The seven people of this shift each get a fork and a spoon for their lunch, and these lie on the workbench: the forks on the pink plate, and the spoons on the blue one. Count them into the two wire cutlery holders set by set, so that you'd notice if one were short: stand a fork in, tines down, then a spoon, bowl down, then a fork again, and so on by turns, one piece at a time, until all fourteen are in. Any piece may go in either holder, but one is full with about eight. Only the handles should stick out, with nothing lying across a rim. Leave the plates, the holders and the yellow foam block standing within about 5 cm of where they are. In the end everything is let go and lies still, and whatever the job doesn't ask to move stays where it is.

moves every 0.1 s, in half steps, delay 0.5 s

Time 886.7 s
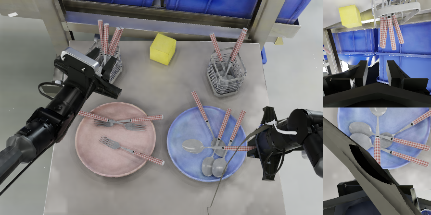C563 R565685322484597518508483598011 L475663370541526588414479546032

R496414553540464483490 L546550466480522539500
R495412555542464484490 L542552464479522539500
R497410556543464482490 L540552459479522539500
R496406557544464480490 L537550455479524539500
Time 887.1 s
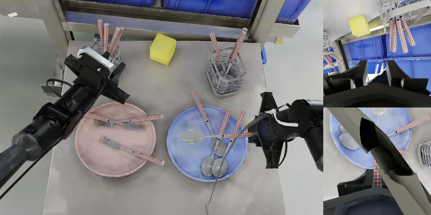C563 R564677329485595528494471596011 L482665367542537583421470554032

R496406559545464478490 L534548452479524537500
R497408562545466478490 L533548449479526537500
R497412562544466476490 L531548446479526537500
R498412563544466474490 L530546443478526536500
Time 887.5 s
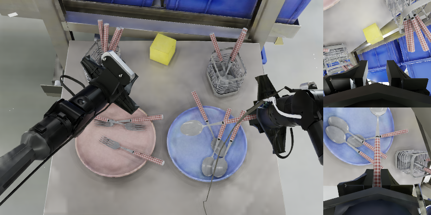C563 R562665337483590541470456585011 L490669362543553573437459566032

R498414563543466471490 L524546441478528536500
R498416563542468470490 L521544437478528536500
R498418565542468468490 L518544434479530537500
R498420565542468468490 L517542431479530537500
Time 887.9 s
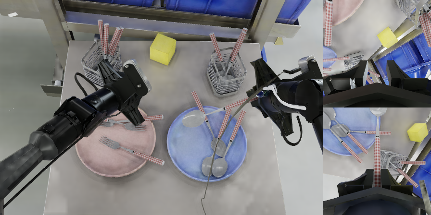C563 R560656343482585550453448571011 L496671356544563564453455576032

R500422564542468468490 L514540430478530536500
R500422564543470467490 L510540428478530536500
R500422564543470467490 L505538425478530536500
R501420562544470465490 L501538424478532536500
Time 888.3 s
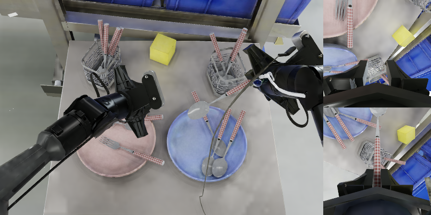C563 R558649351483580557433448553011 L502673347542573553473454585032

R499420561544470465490 L497538422478532536500
R500418559544470465490 L496538420476532535500
R500416559544470465490 L494540421475532537500
R501414557546472466490 L489542421475532537500
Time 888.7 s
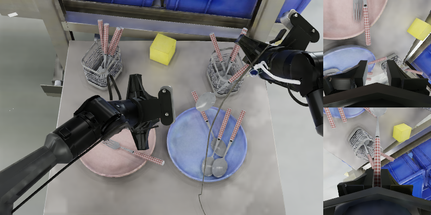C563 R557644360484576563415457530011 L507674337539583541498457590032

R501418542539480476490 L485540441477522532500
R501416538538484478490 L480544445478518530500
R502416534538486478490 L479548449478516530500
R502414534540486478490 L480550447475516531500
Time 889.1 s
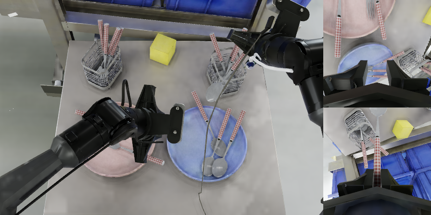C563 R555642367484572567406468512011 L510674328535589531517462591032

R503418528538488484490 L479546454479512528500
R502416525536490488490 L478546462480508526500
R503414523536490488490 L475548467481506524500
R503412523536492488490 L474550471481504524500
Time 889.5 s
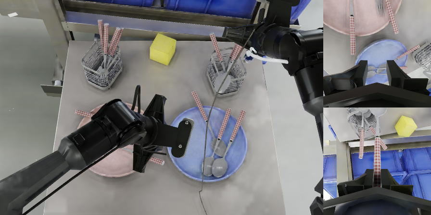C563 R554641372485570570402480498011 L511675322530593523532468589032

R503412523536492488490 L473552468481504524500
R504412521536492488490 L473550468481504524500
R504412519535492489490 L473548468481504522500
R504414515534494493490 L472542470481502522500
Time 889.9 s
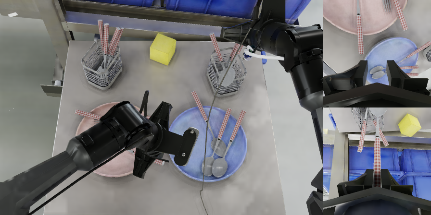C563 R554641375485568572401488490011 L512678319526595518538473588032

R504414511532498497490 L471536472482500521500
R505414509530500500490 L471532472483500519500
R506414507530502500490 L471530472483500519500
R506414507530502500490 L471530472484500517500
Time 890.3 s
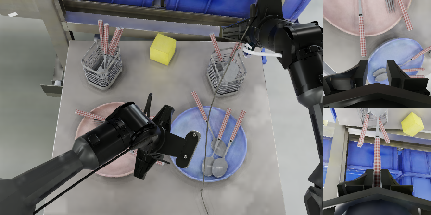C563 R553640378485566573401495484011 L512681318523596515541476588032

R506416507530502500490 L470532474486500518500
R505424504527500503490 L473528477486500516500
R502440501521500503490 L478524481489500515500
R501464498513500501490 L484516486491500509500
